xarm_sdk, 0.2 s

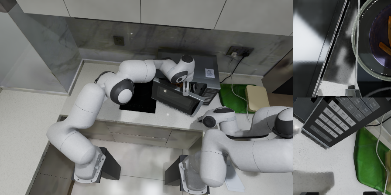R 360 -475 194, 57 -41 -71, 23 -75 62, 39. L 502 -263 287, 0 -19 -98, 100 -6 1, 0. Camera -175 -22 1225, 52 3 -86, 9 -100 2
right.set_servo_cartesian([360.3, -475.4, 194.4, 138.9, -19.2, 33.3])
right.set_gripper_position(428)
left.set_servo_cartesian([502.3, -263.1, 286.9, 179.6, 10.7, 86.5])
left.set_gripper_position(0)

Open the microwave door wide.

right.set_servo_cartesian([365.7, -490.2, 193.5, 136.3, -13.2, 38.9])
left.set_servo_cartesian([485.7, -255.8, 286.7, 179.5, 10.9, 86.6])
